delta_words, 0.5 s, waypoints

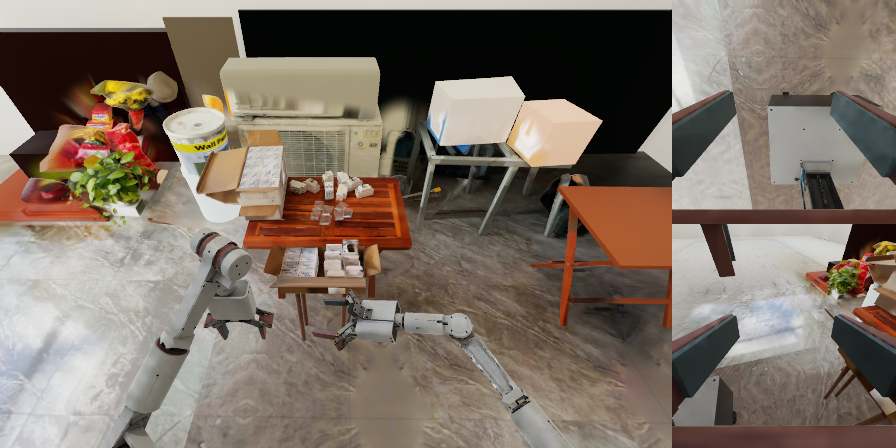R -38 700 389, -90 35 25, 27 0 96, 78. L -204 695 339, 0 100 0, 100 0 0, 78. Base. Camera 956, 0 70 71, 100 0 0

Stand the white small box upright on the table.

R right 1 down 1 away 1 tipaway 0 L right 1 tipaway 1 B524493498
